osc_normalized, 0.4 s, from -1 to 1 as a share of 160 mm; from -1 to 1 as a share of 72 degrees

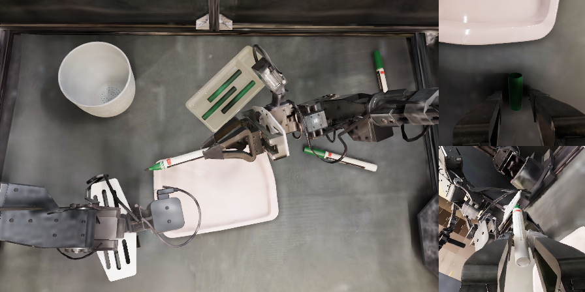R 136 6 128, -32 95 4, 54 21 -82, 13. L 15 151 14, 1 -7 -100, -96 -27 1, 27. Camera -3 -5 703, 25 -1 -97, 1 -100 1

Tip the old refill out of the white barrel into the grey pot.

[0.000, 0.000, 0.000, 0.000, 0.000, 0.000, 1.00, 0.004, -0.009, 0.085, 0.000, 0.000, 0.000, 0.14]
